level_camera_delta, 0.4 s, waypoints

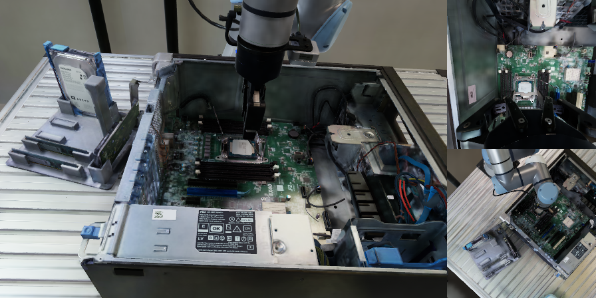R 69 384 450, 0 100 0, -2 0 -100, 60. Camera 473, 4 71 70, 100 -6 0

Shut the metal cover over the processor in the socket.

R500500500500500500492
